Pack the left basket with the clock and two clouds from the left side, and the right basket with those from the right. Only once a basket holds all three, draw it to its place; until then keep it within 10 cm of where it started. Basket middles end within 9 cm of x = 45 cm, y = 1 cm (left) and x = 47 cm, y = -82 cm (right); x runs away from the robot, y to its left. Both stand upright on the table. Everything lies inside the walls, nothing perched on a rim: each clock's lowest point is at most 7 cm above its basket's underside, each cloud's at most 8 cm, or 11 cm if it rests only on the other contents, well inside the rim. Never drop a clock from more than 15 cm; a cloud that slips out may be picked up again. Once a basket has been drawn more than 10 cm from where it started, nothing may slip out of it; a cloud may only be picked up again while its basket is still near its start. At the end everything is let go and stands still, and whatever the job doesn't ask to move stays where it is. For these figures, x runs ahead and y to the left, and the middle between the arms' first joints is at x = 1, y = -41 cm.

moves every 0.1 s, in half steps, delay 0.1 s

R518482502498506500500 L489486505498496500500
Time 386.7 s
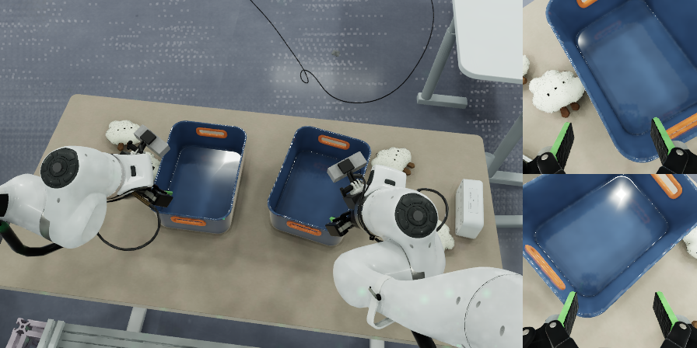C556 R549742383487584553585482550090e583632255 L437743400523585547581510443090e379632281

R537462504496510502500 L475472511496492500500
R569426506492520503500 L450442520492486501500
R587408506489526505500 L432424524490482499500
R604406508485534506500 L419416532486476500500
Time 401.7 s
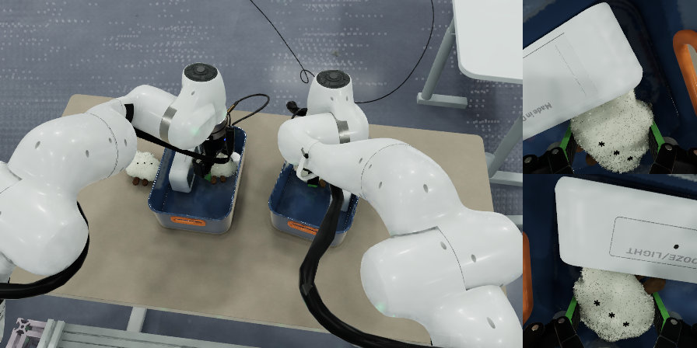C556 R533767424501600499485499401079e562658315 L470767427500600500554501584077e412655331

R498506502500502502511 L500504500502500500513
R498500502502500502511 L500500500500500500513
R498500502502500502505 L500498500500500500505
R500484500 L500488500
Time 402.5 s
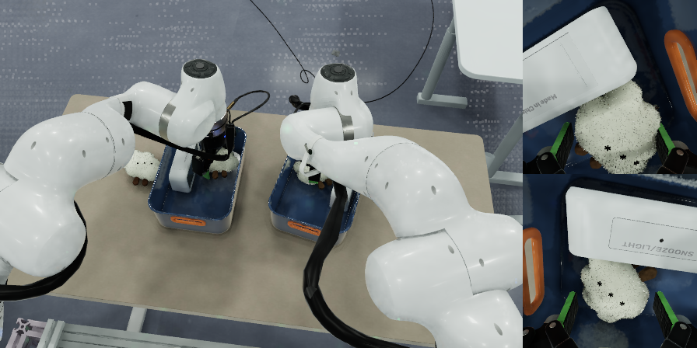C556 R535755423500600500484500401090e565652310 L470759427500600500554500584090e410653329

R586430441 L480422498
R603472431500498500500 L458444499500504500500
R602488429 L440458501500508500500
R604502427 L413480500500508500500
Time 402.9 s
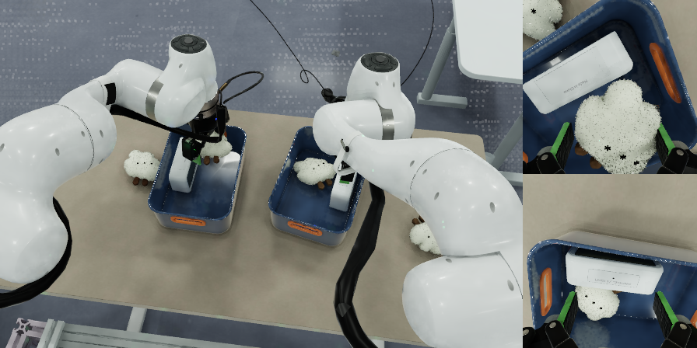C556 R552745411500600499484499401090e572643298 L464747428500600500555500583090e406648325

R604502429502498500500 L405492497500508500500
R604502429 L401500496500510500500
R602502429502496500500 L403502499500514498500
R602502429 L405500499500512498500
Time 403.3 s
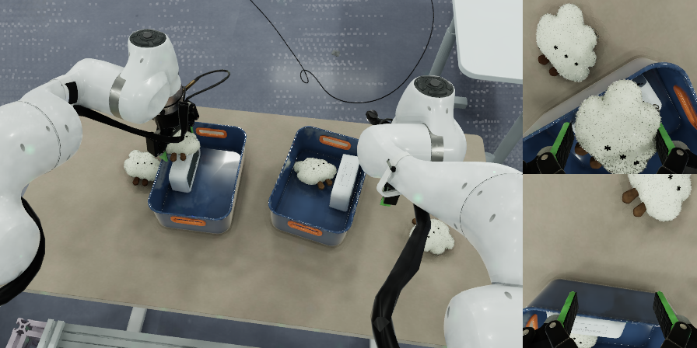C556 R574745397500600499485499401090e581636285 L444745428499600500561501579090e399643321

R603500431 L407500499500510498500
R595500436 L425500497502508500500
R586502443 L439500499502506500500
R556502461 L462500499
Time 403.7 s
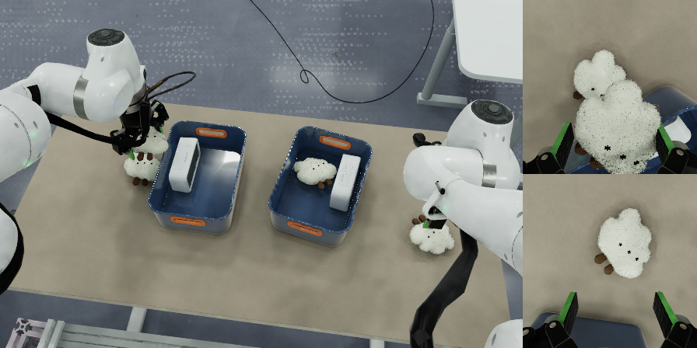C556 R595745383500600500486500401090e587633273 L426745428500600500566500575090e393640318

R534502478 L474500499500504500500
R509502493 L490500499
R504502498
hold
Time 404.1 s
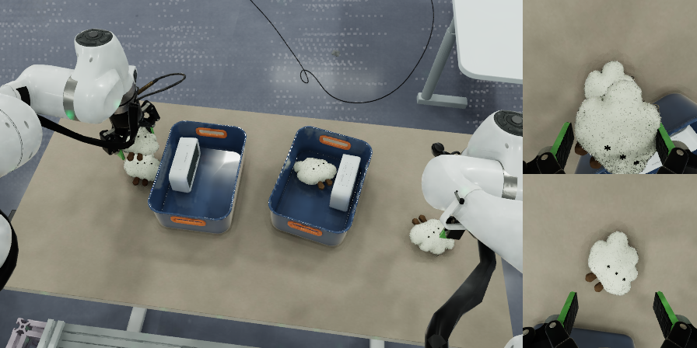C556 R601745378500600500486500401090e589632269 L422745428500600500568500574090e392639317

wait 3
R496520502 L503498496500496498500
R493536505 L507498493500492496500
R493574505 L514500484497482492500
R497596504 L522502479497474490500
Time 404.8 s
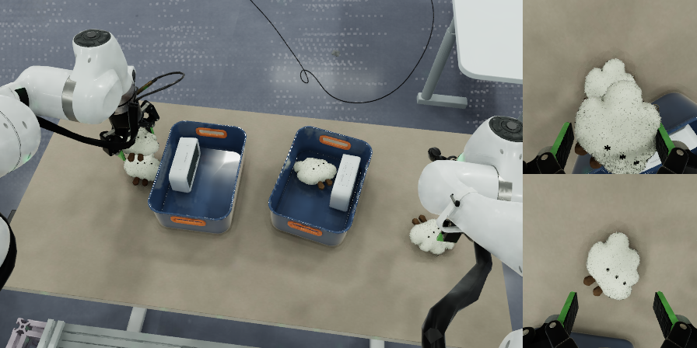C556 R601750378500600500486500401090e588633271 L422745427502600500564499577090e392639316

R500594502 L529500472494466487500
R501576506 L530498468494460485500
R498542504 L525500473494464485500
R496530502 L521502477497472488500
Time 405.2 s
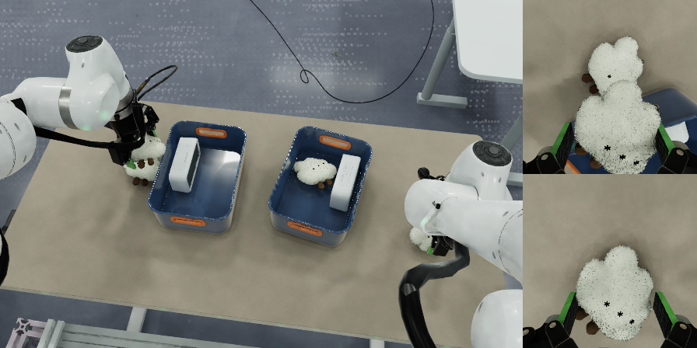C556 R601768379500600500486500401090e586635282 L428745421513599497539497592090e390638313

R496512502500500500460 L516502486499482492500
R498504502500500500460 L511500491500488496500
R500500502500500500460 L506498497500494498500
R500502500498500500460
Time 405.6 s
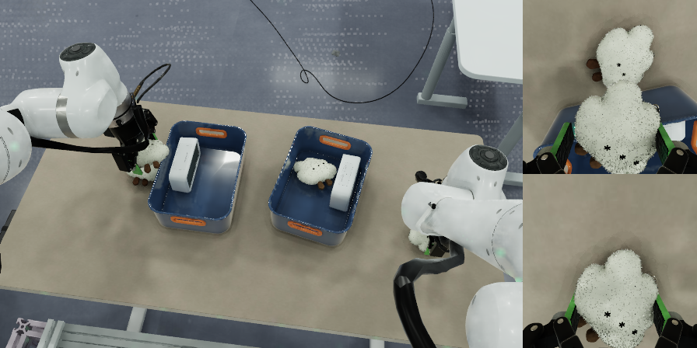C556 R600769379500600500486500401080e585635283 L430745419517599498530497595090e390637310

R484484504498500500460
R467466510500502500460
R436432520500504500460
R420412520
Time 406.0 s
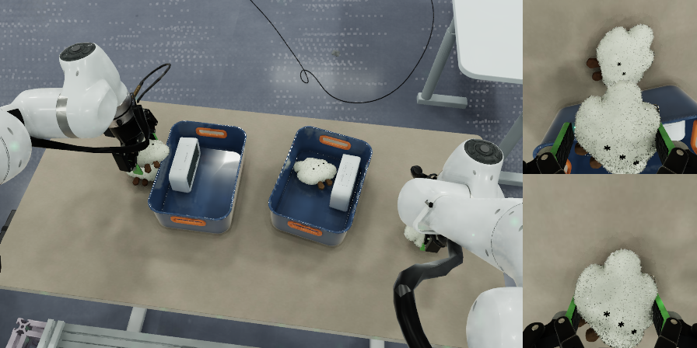C556 R594763381500600500485500401079e585634281 L430745419517599498530497595090e390637310

R408406525498506500490
R406412525498508500490
R397434528498508498490
R389446533500510498490
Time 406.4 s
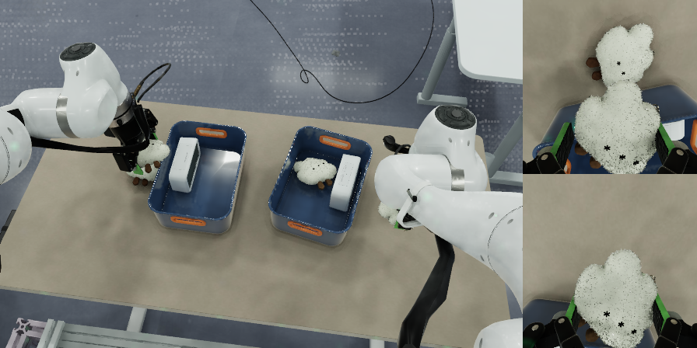C556 R576746386499600500482500402079e583633276 L430745419517599498530497595090e390637310

R381472536500512500490
R383492536498514500490
R379502536498512500490
R378500539500510500490
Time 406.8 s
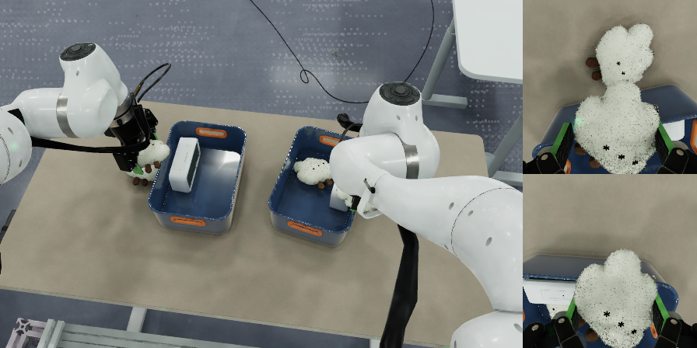C556 R551741392500600500473500404079e578635281 L430745419517599498530497595090e390637310

R389496533500508500490
R403498530498508500490
R434500522
R457500515
